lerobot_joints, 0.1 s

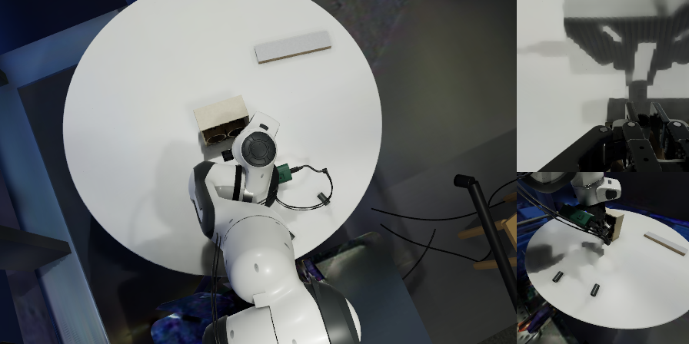R joints 20 10 -26 -139 26 165 -24, 558 -92 47, 33 -2 -95, 7 100 0, 18. Camera 203 19 1212, 23 -10 -97, -38 -92 0
{"j1.pos": 19.6, "j2.pos": 10.5, "j3.pos": -26.5, "j4.pos": -139.4, "j5.pos": 25.6, "j6.pos": 164.6, "j7.pos": -24.4, "grip.pos": 20}

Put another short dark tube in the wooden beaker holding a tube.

{"j1.pos": 19.0, "j2.pos": 12.6, "j3.pos": -25.8, "j4.pos": -136.7, "j5.pos": 26.6, "j6.pos": 163.6, "j7.pos": -25.2, "grip.pos": 0}
